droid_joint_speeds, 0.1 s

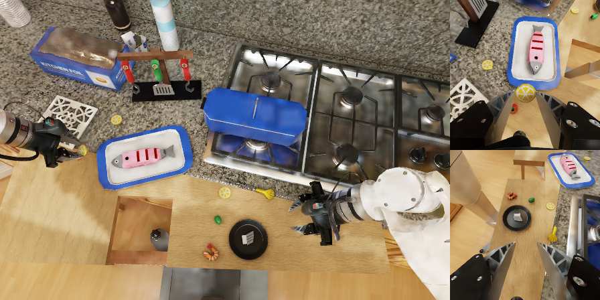R joints 45 -3 -37 -111 36 17 86, 303 -232 121, -5 53 -85, 99 11 0, 42. L joints -42 -35 64 -60 -59 3 -77, 474 392 99, 12 -40 -91, -94 -35 2, 37. Camera 174 -56 849, 40 2 -92, 5 -100 0

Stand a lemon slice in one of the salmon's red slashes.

[0.00, 0.00, 0.00, 0.00, 0.00, 0.00, 0.00, 0.51, -0.03, 0.09, -0.03, -0.18, -0.03, 0.04, 0.12, 0.69]
